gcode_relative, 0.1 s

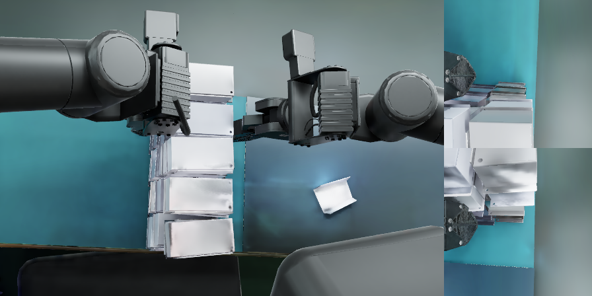R 324 -99 75, 2 30 -95, -7 -95 -30, 0. L 334 61 87, 0 -5 -100, -6 -100 5, 0. Camera 146 206 967, 16 -30 -94, -6 -96 29

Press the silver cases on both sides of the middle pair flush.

T1 G91 G1 X0.1 Y0.6 Z-0.6
